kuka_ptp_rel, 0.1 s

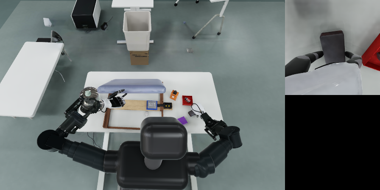R joints 53 -43 -11 62 -108 -25 -8, 455 -356 21, 4 -15 -99, 93 38 -2, 42, tips 9 149 166, 7 206 172, -6 152 121, -27 157 118, -48 161 114. L joints -95 75 1 -105 -88 30 29, 415 180 374, 75 -61 25, 19 -16 -97, 61, tips 38 115 191, 41 188 195, 43 128 145, 61 132 143, 79 133 137. Camera -109 29 1241, 50 3 -86, 4 -100 -1

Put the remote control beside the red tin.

R: PTP_REL {A1 0.10, A2 0.00, A3 -0.19, A4 0.02, A5 -0.12, A6 0.04, A7 -0.16}
R: GRIP(65.0)
R: SET_index({index_x 0.1, index_y 1.1, index_z -0.3})
L: GRIP(65.0)
